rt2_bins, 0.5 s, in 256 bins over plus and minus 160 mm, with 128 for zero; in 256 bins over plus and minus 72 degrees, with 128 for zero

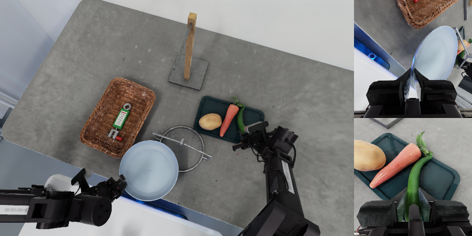R 455 -312 19, 51 42 -75, 62 -78 -1, 23. L 130 37 100, 43 -31 -85, 68 -52 53, 6. Camera 190 -126 805, 29 9 -95, 31 -95 0

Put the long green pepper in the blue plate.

0 124 126 163 128 127 128 244 186 71 91 129 128 136 255
